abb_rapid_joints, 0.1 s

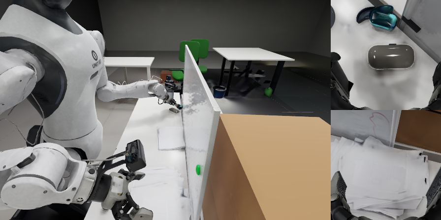R joints -119 -60 122 -134 -46 -15 50, 363 -348 252, 80 21 -56, 27 -96 3, 120. L joints 82 -81 -109 -88 80 24 -47, 428 522 73, 50 48 -72, 69 -72 0, 120. Camera 418 -589 646, -4 87 -49, 100 5 0
T_ROB_R: MoveAbsJ [-118.9,-60.2,122.4,-134.3,-46.1,-14.9,49.8], vmax, fine, tool0;
T_ROB_R: g_MoveTo 120.2;
T_ROB_L: MoveAbsJ [82.3,-81.5,-108.7,-87.8,80.1,24.1,-46.8], vmax, fine, tool0;
T_ROB_L: g_MoveTo 120.2;

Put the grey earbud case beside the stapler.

T_ROB_L: MoveAbsJ [82.1,-81.6,-108.8,-87.5,79.9,24.1,-46.6], vmax, fine, tool0;
